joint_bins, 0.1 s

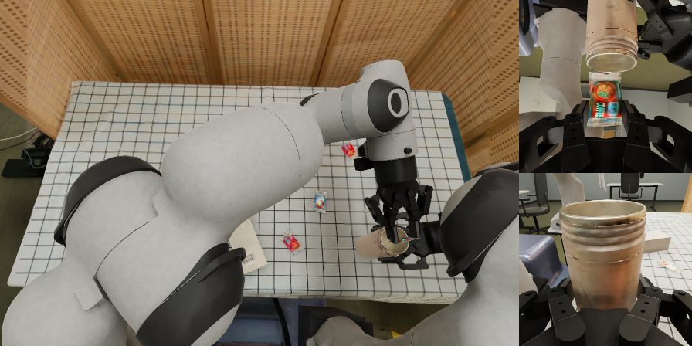R joints 6 22 -52 -141 41 78 138, 251 -316 148, -14 94 -30, 99 15 0, 63. L joints -38 32 -10 -87 -48 83 -99, 259 -308 289, -85 -24 -46, 28 -96 -1, 37. Camera 149 -17 863, 36 1 -93, 5 -100 1

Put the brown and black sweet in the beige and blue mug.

128 128 128 128 128 128 128 69 128 128 128 128 128 128 128 0
